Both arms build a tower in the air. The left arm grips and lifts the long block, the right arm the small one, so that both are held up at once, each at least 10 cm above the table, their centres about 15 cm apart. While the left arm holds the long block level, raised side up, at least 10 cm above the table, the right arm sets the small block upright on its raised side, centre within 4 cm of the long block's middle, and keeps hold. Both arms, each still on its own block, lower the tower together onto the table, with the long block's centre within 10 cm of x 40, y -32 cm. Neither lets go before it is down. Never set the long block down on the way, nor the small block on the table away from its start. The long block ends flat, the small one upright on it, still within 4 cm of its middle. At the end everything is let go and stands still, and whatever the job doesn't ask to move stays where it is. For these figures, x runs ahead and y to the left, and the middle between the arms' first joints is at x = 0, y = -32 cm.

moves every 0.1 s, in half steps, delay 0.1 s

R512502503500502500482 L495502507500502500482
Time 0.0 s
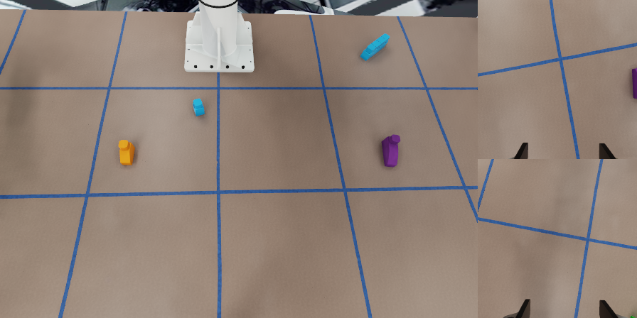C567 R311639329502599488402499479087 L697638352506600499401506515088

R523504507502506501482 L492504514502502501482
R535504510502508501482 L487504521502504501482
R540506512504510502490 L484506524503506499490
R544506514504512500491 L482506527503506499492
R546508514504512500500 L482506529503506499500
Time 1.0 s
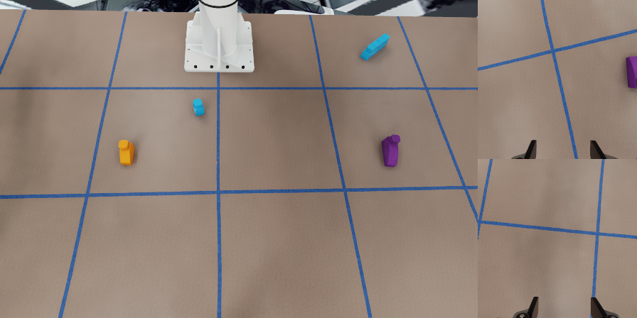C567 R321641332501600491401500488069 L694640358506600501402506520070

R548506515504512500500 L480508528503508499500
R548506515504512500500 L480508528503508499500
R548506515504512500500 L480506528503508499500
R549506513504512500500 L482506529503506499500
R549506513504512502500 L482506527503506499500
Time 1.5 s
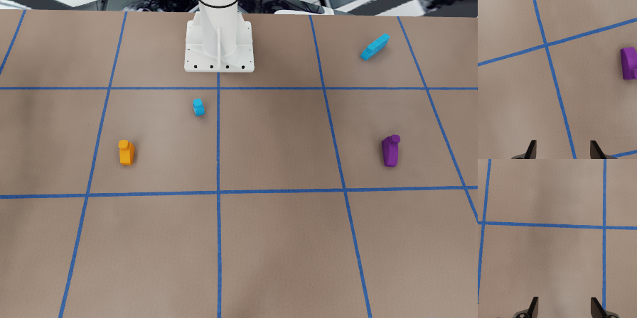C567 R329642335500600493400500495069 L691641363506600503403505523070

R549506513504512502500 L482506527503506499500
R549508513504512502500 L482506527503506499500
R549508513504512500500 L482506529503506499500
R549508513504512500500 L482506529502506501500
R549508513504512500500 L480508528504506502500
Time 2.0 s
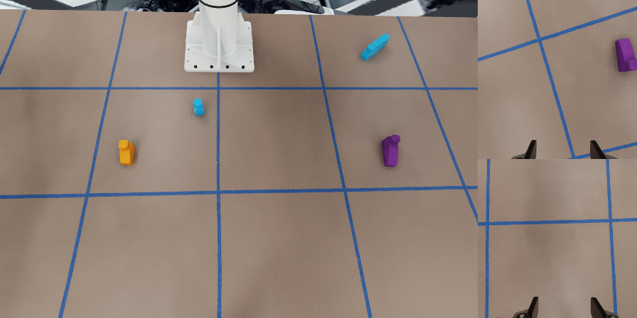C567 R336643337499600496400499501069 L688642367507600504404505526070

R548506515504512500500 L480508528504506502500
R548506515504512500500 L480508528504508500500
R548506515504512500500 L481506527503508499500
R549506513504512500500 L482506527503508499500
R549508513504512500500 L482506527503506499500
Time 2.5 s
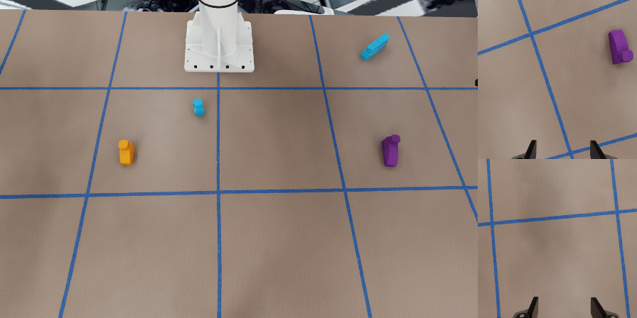C567 R342644339499600498400500507069 L685643371506600505404504529070

R549508513504512500500 L482506527503506499500
R549508513504512500500 L482508527503506499500
R549508513503512499500 L482508527503506499500
R550508514503512499500 L482508527503506499500
R550508514503512499500 L482508529503506499500
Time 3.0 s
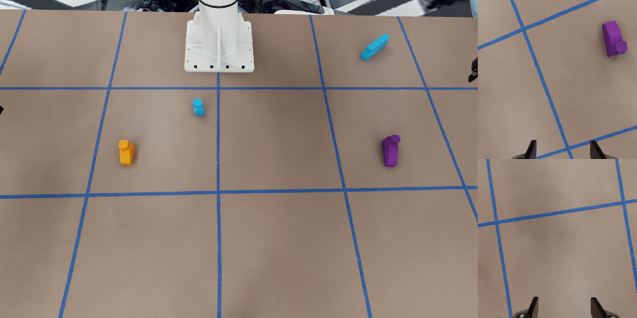C567 R350645341500600500401500514069 L683645376507600507406505533070

R548506515504512500500 L482506527503506499500
R548506515504512500500 L482506527503506499500
R548506515504512500500 L482506527503506499500
R549508513504512500500 L481508527502506501500
R549508513504512500500 L480508528502506501500
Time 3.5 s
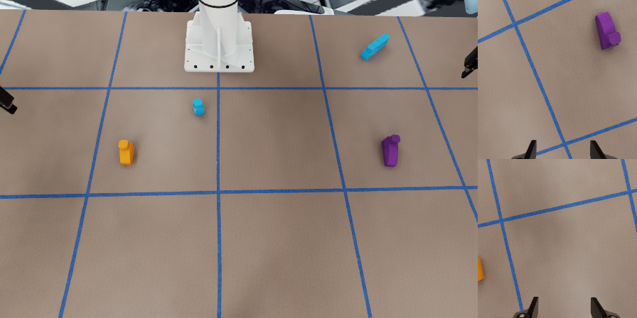C567 R357646343500600502402500520069 L680646380508599508407504536070

R549508513503512499500 L480508528504506500500
R549508513503512499500 L482508529504506500500
R550508514503512499500 L482508529504506500500
R548508515503512499500 L482508527503506499500
R548508515504512500500 L482508527503506499500
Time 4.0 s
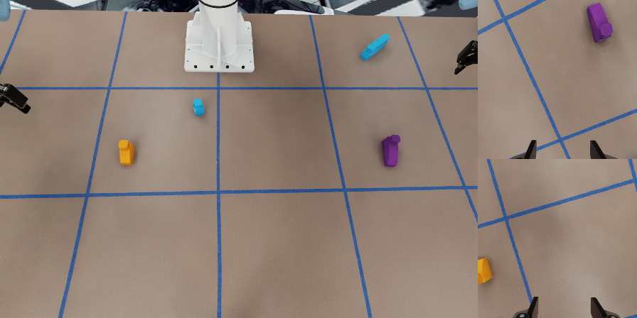C567 R364648345501600504404500527069 L677647384508599510408504539070

R548508515505512498500 L482508527503506499500
R549508513505512498500 L482508527503506499500
R550508514505512498500 L482508527503506499500
R550508514503512497500 L482508527503506499500
R550508516503512499500 L482508529503506499500
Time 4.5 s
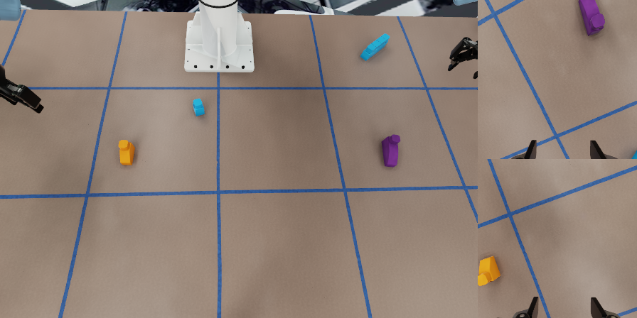C567 R371649347502600506406500533069 L675648389509599511409504542070

R550508516503512499500 L482506529503506499500
R548506515503512499500 L482506527503506499500
R549508513503512499500 L482506527503506499500
R549508513505512498500 L482508527503506499500
R549508513505512498500 L482508527503506499500
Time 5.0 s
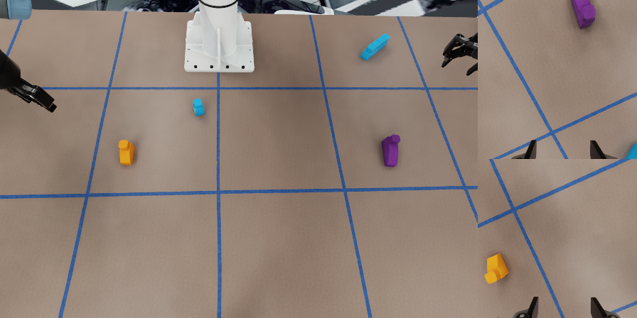C567 R377650349503600508408500538069 L672649392510599512410503544070

R549508513505512498500 L482508527503506499500
R548510515505512498500 L482508527503508499500
R548510515503512497500 L482508529503508499500
R548510515503512499500 L482508529503506499500
R548510515503512499500 L482508527503506499500
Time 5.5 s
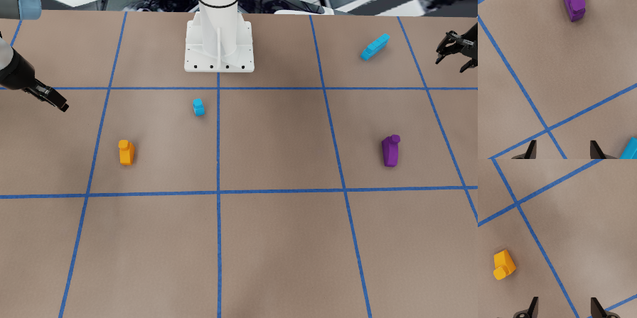C567 R385651351505599510410500545069 L669651397511599513412503548070

R548510515503512499500 L482508527503506499500
R549510513503512497500 L482510527503506499500
R549508513503512497500 L482510527503506499500
R549510513503512497500 L482510527503506499500
R550510514503512497500 L482508527503506499500
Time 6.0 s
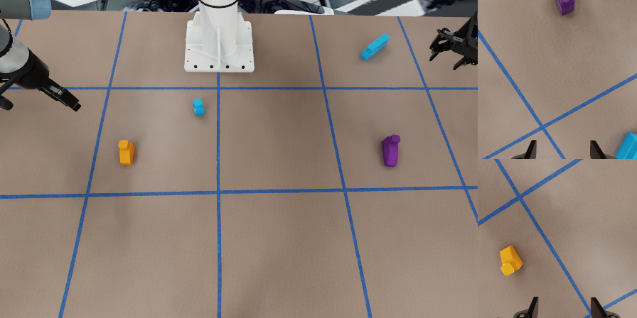C567 R392653353506599511414500550069 L667652401512598514414503551070

R550510516503512497500 L482508527503506499500
R550510516503512497500 L482508529503506499500
R548510515503512497500 L482508527503506499500
R548510515505512498500 L482510527503506499500
R549510513505512498500 L482510527503506499500
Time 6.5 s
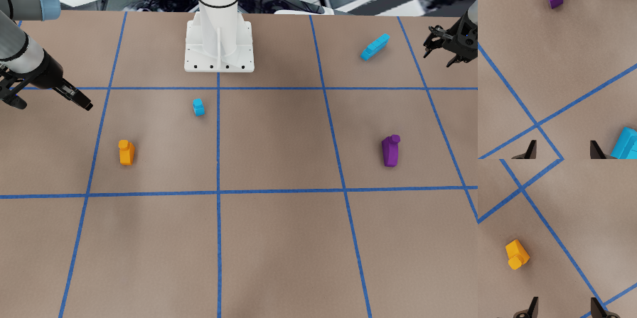C567 R399654355508599512417500556069 L664654405513598515415503553070

R549510513503512497500 L482510527503506499500
R549510513503512497500 L482510527503506499500
R549512513503512497500 L482510527503506499500
R548512515503512497500 L482508527503506499500
R548512515503512497500 L482508527503506499500
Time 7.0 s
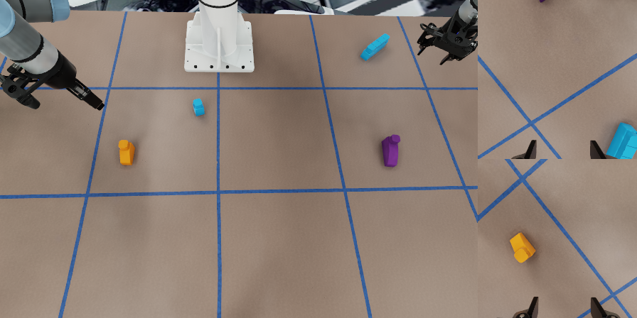C567 R406655357510599514420500560069 L662655409514598516417502556070

R548510515503512497500 L482508527503506499500
R549510513503512497500 L482510527503506499500
R549510513503512497500 L482510527503506499500
R549512513503512497500 L482510527503506499500
R549512513503512497500 L482510527503506499500
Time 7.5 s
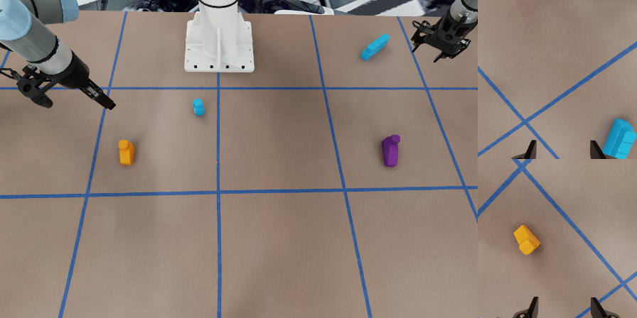C567 R413657359513598515425500566069 L659657414515597518419502559070

R548512515503512497500 L482510527503506499500
R548512515503512497500 L482510527503506499500
R548512515503512497500 L482510527503506499500
R547512513503512499500 L482510527503506499500
R547512513503512499500 L482510527503506499500
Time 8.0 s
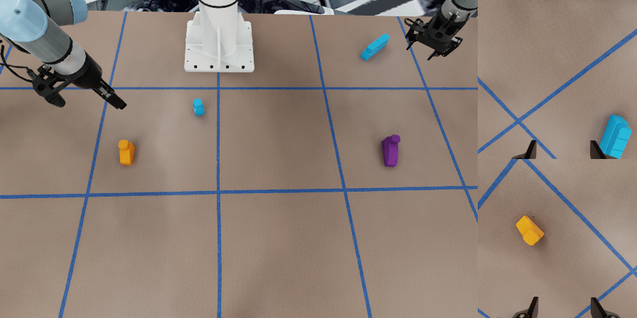C567 R420659361515598516429500571069 L657659418516597519421501561070

R547512513502512496500 L482510527503506499500
R549512513502512496500 L482510527503506499500
R548512515502512496500 L482510527503506499500
R548512515503512497500 L482510527503506499500
R548512515503512497500 L482512527503506499500
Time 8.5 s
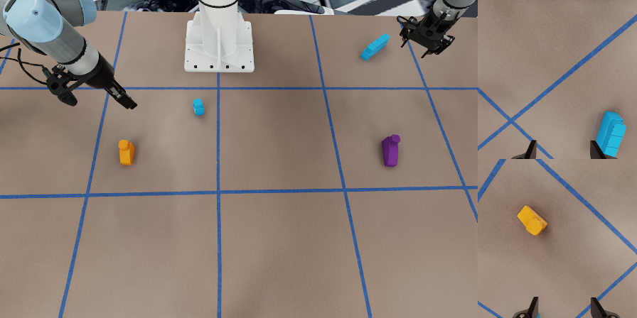C567 R427660363518597515434500575069 L654660422517597519423501564070

R549512513503512497500 L482512527503506499500
R549512513503512497500 L482512527503506497500
R549512513502512496500 L482510527503506497500
R549512513502512496500 L482510527502506496500
R548514515502512496500 L482510527501506498500
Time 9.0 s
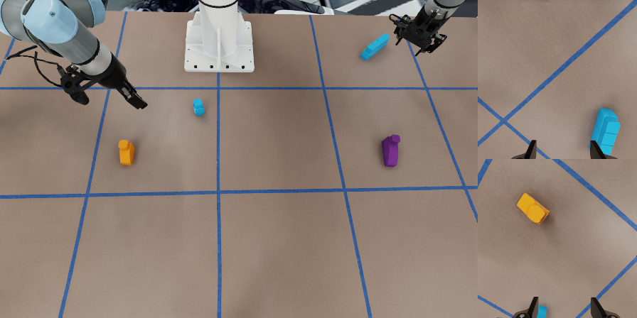C567 R434662365520597516438500579069 L652662426519596520425501566070

R548514515502512496500 L482512527501506498500
R548514515502512496500 L483512526503506499500
R549514513503512497500 L483512526503506499500
R549514513503512497500 L483512526503506499500
R547512513503512497500 L485512526503506499500
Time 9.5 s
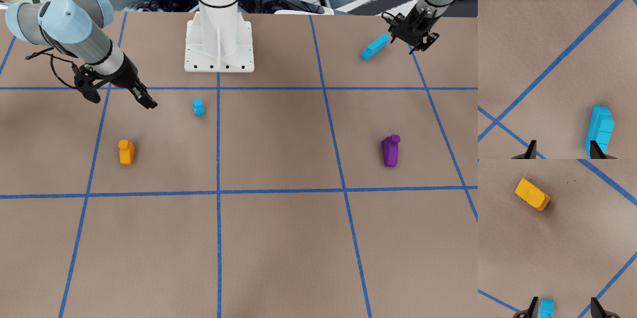C567 R441664367523596515444500583069 L649664430520596521427501569070

R546514514502512496500 L484512528503506499500
R546514514502512496500 L482512527503506499500
R548514515502512496500 L482512527503506499500
R549514513502512496500 L483512526503506499500
R549514513502512496500 L483514526503506499500
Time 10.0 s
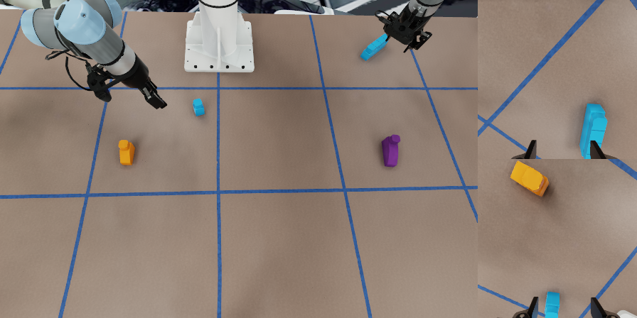C567 R448666369525596515449500586069 L646666434522595522429500571070

R549514513502512494500 L483514526502506496500
R548514515502512494500 L483514526502506496500
R546514514502512494500 L483512526502506496500
R546514514502512496500 L483514526
R546516514502510496500 L483514526
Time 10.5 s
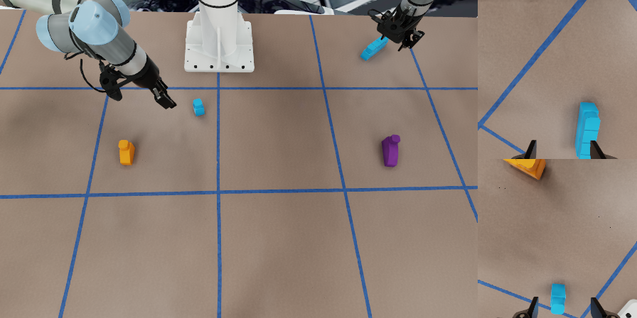C567 R455668371529595514455500589069 L644668438524595522432500573070

R546516514501510498500 L483514526503504499500
R546516514501508498500 L483514526
R544514514501508498500 L484514524
R542514513501506498500 L482514523502504501500
R539512511501506498500 L485512520
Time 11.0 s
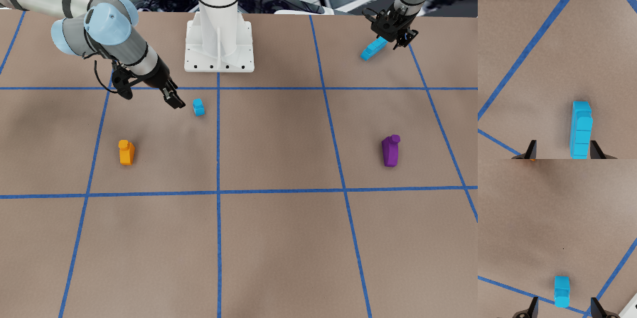C567 R461670373530594513459500591069 L642670442525594522433500574070

R535512510501506498500 L486512518
R531510508 L489510517
R529510508 L490510515500502500500
R525508508501504498500 L490508513
R521508506 L491508511
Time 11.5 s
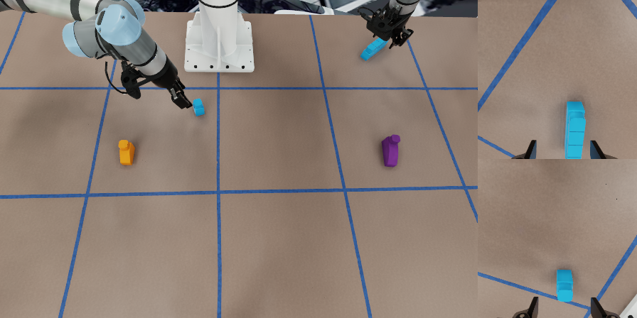C567 R467672374531594513462500592069 L640672445525594523434500575070

R519508506 L492508510
R517506505 L492508510
R517506505 L493508508
R515506506 L493506508
R515506506 L493506508
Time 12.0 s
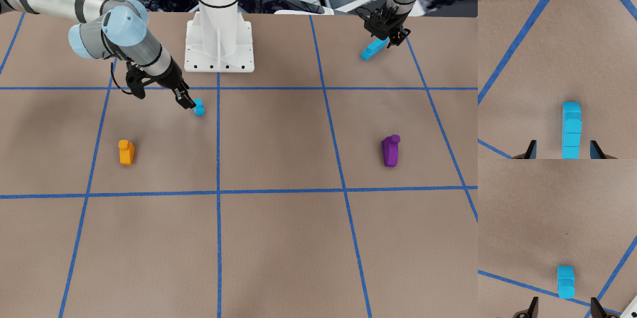C567 R469673375532594513463500593069 L639673446525594522435500576070

R513504505 L493506506
R513504505 L495506507
R511504505 L496504505
R511504505 L496504505
R509504504 L496504505
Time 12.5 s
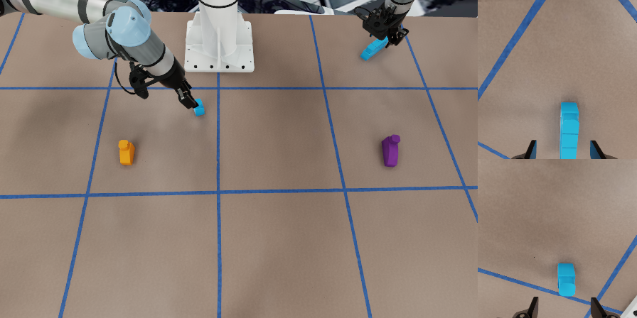C567 R471674376532594513463500593069 L639674447525594522435500576070

R509504504 L496504505
R510504502 L496504505
R510504502 L496504505
R510504502 L496504505
R509502504 L494504504
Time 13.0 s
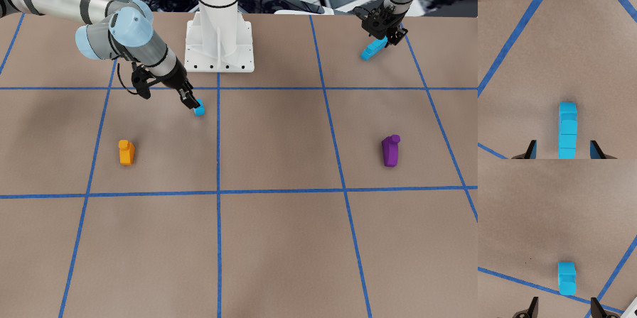C567 R472674376532594513463500593069 L638674448526594522435500576070

R509502504 L494504504
R509502504 L494504504
R507502503 L497504503
R506502502
R504502502
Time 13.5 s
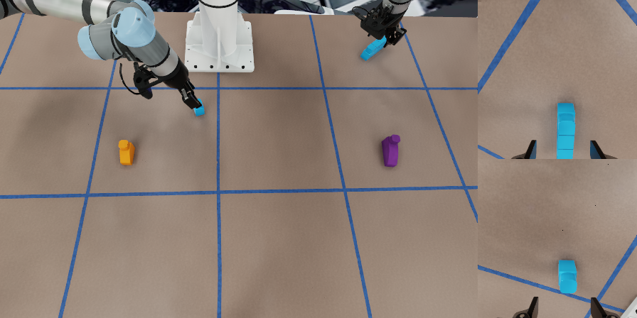C567 R473674376532594512463500593069 L638674449525594522435500576070

R504502502
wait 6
R500510504 L503508508
R501520507 L505518515
R504530512 L508526523
R503534514 L508528523
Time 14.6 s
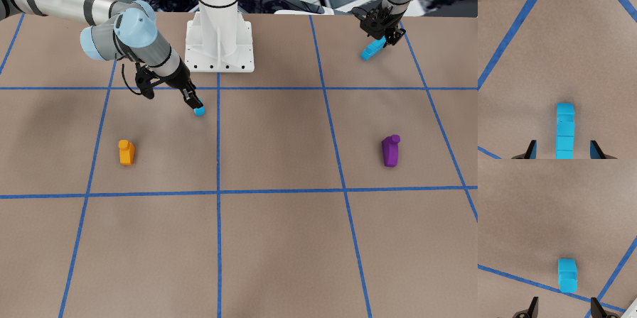C567 R474675377532594513463500593069 L638676449525594522435500576070

R502538512 L507534520
R500542511 L505538513
R501544509 L503544510
R501544507 L502544505
R500544504 L501546503
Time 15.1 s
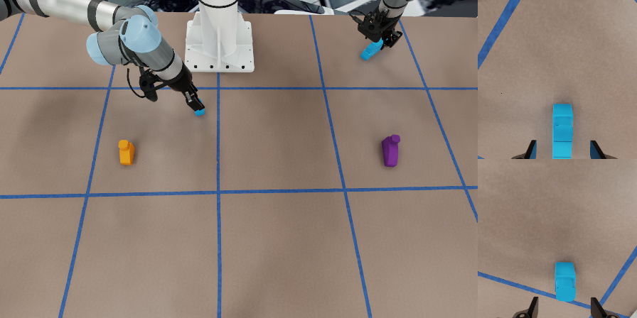C567 R475681379532594513463500593069 L639681452525594522435500576070

R498544504 L499546502
R499544502 L500548500
R499542502 L500546500
R499542502 L500544500
R500540500 L501542498
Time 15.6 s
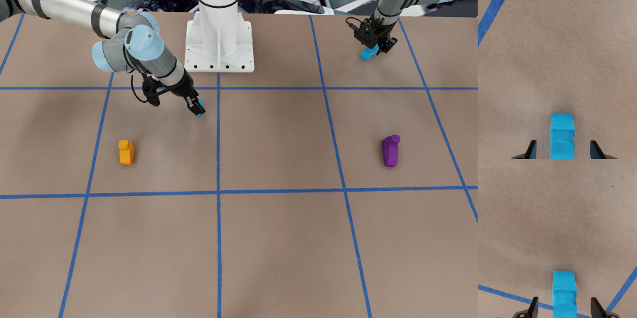C567 R475688379532594513463500593069 L639688453525594522435500576070

R500534500 L501534498
R500528500 L501528498
R500518500500500500460 L501518498500500500460
R500512500500500500460 L500510500500500500460
R500506500500500500460 L500506500500500500460
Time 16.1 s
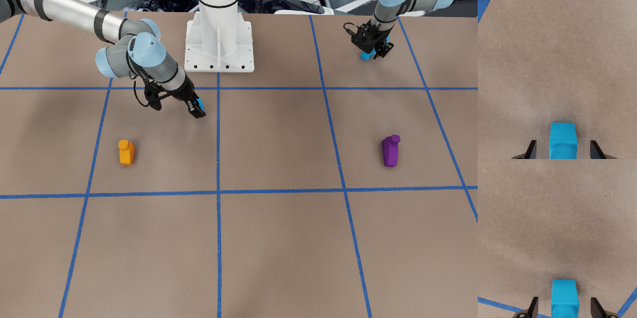C567 R475692379532594513463500593069 L639693453525594522435500576070

L498502499
R500502500500500500460 L498500499500500500460
R500500500500500500460 L501500498500500500460
R500500500500500500468 L501500498500500500468
R500500500500500500469 L501500498500500500468
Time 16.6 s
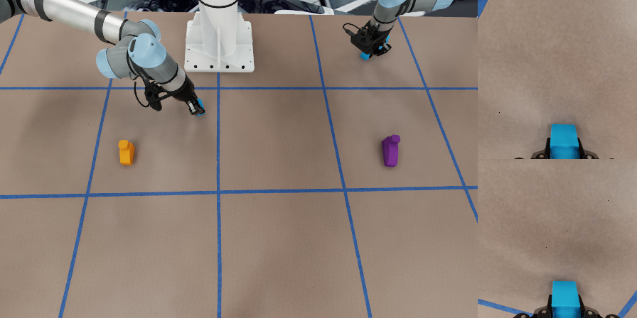C567 R475693379532594513463500593031 L639693453525594522435500576032

R500500500500500500469 L501500498500500500468
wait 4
R500488500 L500488500
R500476500 L500476500
R500464500 L500464500
R500456500 L501454503
R497452497 L501452503
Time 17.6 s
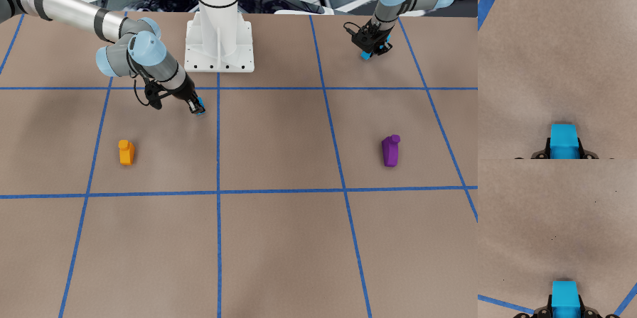C567 R475691380532594513463500593031 L639692452525594522435500576032

R497450497 L501450503
R497450497 L501448503
R497450497 L499448502
R497448497 L499448502
R497448497 L499448502
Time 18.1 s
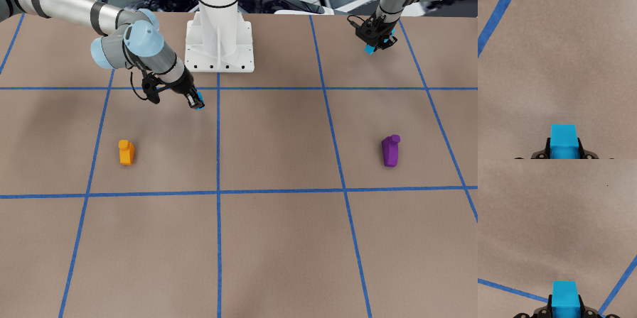C567 R475684380532594513463500593031 L639685452525594522435500576032

R497448497 L499448502
R497448497 L499448502
R497460497 L499460502
R497472497 L499472502
R497484497 L499484502
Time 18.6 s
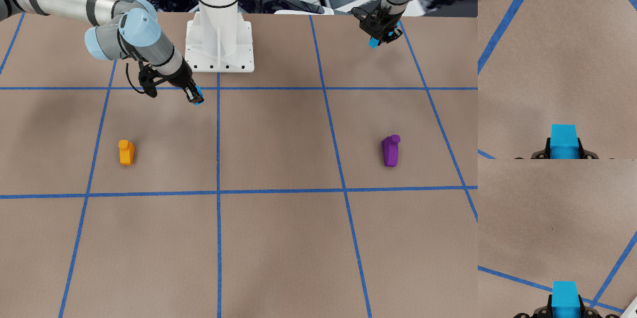C567 R475677380532594513463500593031 L639677452525594522435500576032

R497490497 L499490502
R499496497 L499496502
hold
hold
hold
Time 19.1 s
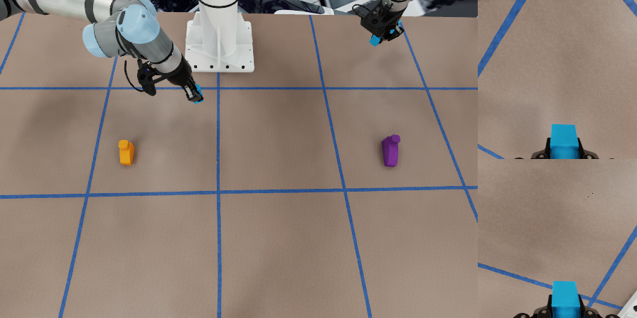C567 R475675379532594513463500593031 L639675452525594522435500576032

hold
R497498497 L490498494500494500490
R497496497500502500490 L481496488501490498490
R497492497 L472492480501484498490
R497490497 L464488477500480500490
R495490496500504500490 L461486473500478500490
R495490496 L459486473500478500490
R496490494 L459488473500478500490
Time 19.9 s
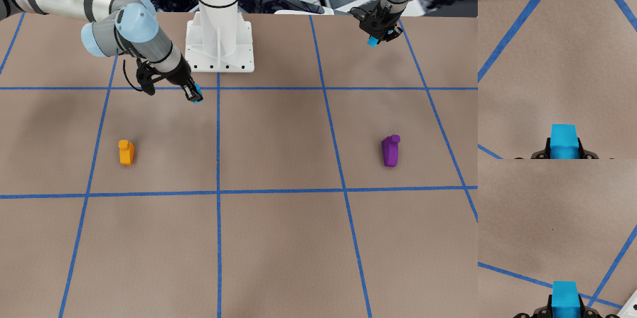C567 R475674379532594512464500593031 L635674450524594525429500570032

R496490494500504500490 L457490472500478500490
R496488494 L458490470500478500490
R495488496502504501490 L458492470500478500490
R495488496 L458492470500478500490
R495490496502504501490 L458492470500478500490
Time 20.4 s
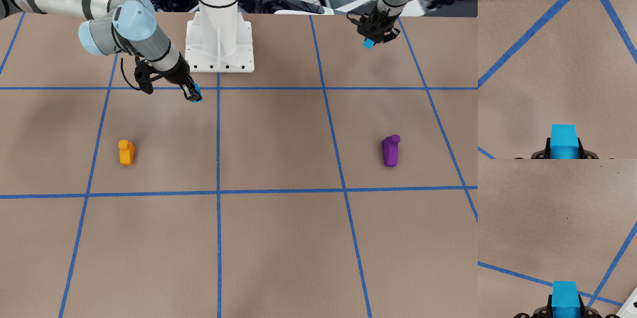C567 R474672378533594512465500594031 L629672446522594527421500562032

R495490496 L458492470500478500490
R496490494500504500490 L456492469500478500490
R496490494 L456494469500476500490
R496490494500504500490 L456494469500476500490
R496488494 L456494469502476501490
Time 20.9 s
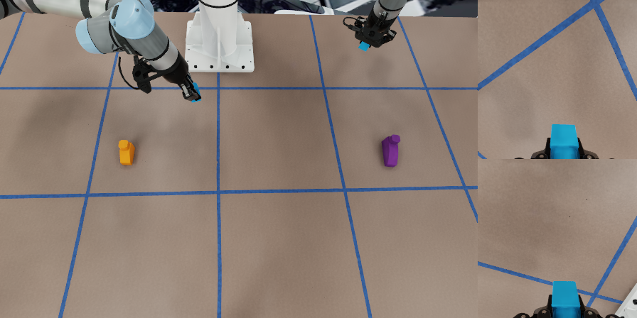C567 R474671377533594512467500594031 L624672442519594529415500553032

R496488494500504500490 L458494470502478501490
R496488494 L458494470500478500490
R495490496500504500490 L458494470500478500490
R495490496 L458494470500478500490
R495490496500504500490 L456494469500478500490
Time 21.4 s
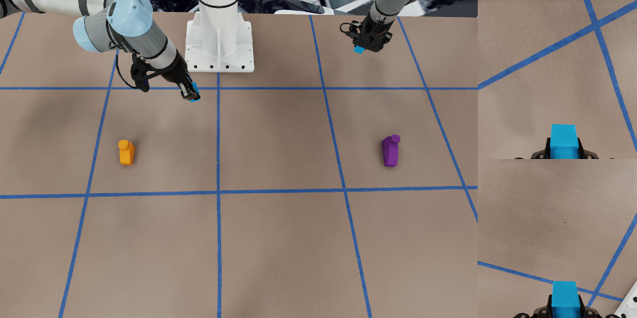C567 R474669376533594511468500595031 L618671438515594532410500543032

R496490494 L456494469500476500490
R496490494500504500490 L458496470500478500490
R496490494 L458496470500476500490
R494490493500504500490 L460498471500478500490
R494490493 L458498470500478500490
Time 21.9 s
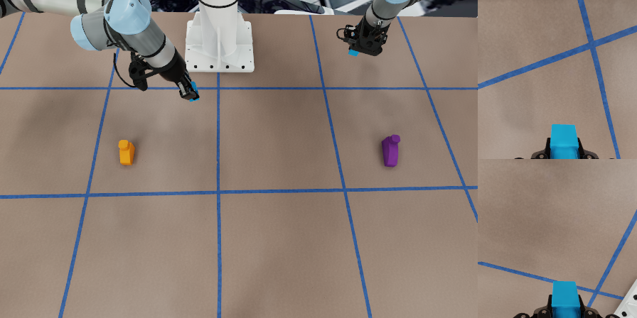C567 R473667376533594510470500595031 L611670433511593534405500531032

R494490493500504500490 L458496470500478500490
R494490493 L459496468500476500490
R496490494499504502490 L461496469500476500490
R496490494 L461498469500476500490
R496490494500504500490 L461498469500478500490
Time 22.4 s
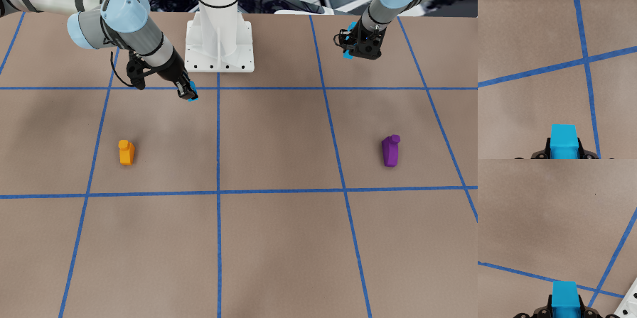C567 R473666375534594510471500596031 L605669429507593535402500521032

R496490494 L458498470500478500490
R496488494500504500490 L458498470500478500490
R496490494 L458496470500478500490
R494490493 L461496469500478500490
R494490493502504501490 L461496469502478501490
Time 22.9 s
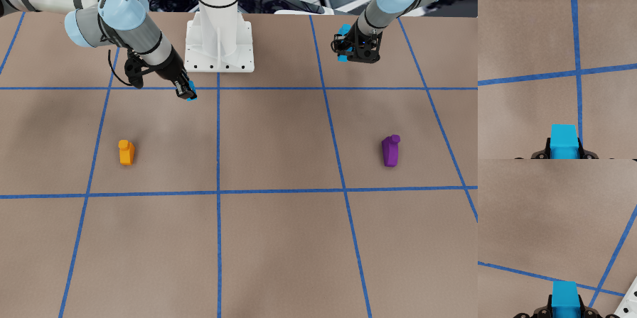C567 R472664374534594509473500596031 L598669424503593535400500508032

R494490493 L461498469502476501490
R496490494500504500490 L459498468502476501490
R496490494 L459498468500476500490
R496490494500504500490 L459498468500476500490
R494490493 L459498468500478500490
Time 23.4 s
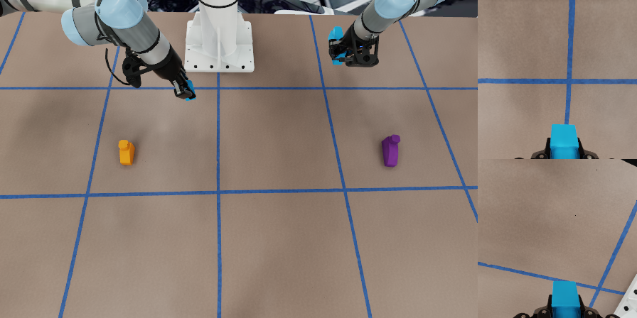C567 R471663373534594509474500597031 L592668420498593536400499496032

R495490491 L459498468500478500490
R494490493500504500490 L459498468500478500490
R494492493 L459498468500478500490
R494492493500504500490 L459498468500478500490
R494492493 L459498468500478500490
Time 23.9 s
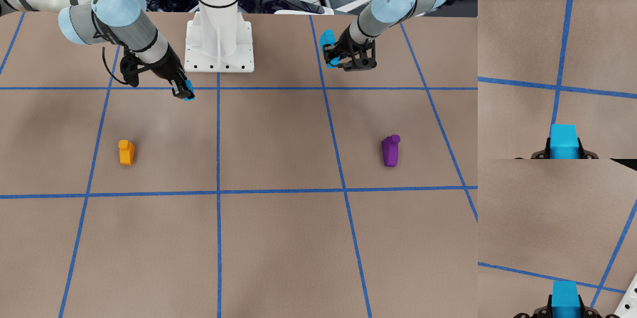C567 R471661372534594508476500597031 L587668416494593536401499486032

R494492493500504500490 L461498469500478500490
R494490493 L461498469500476500490
R495490491500504500490 L461496469500476500490
R495490491 L459496468500476500490
R495492491500504500490 L459496468500478500490
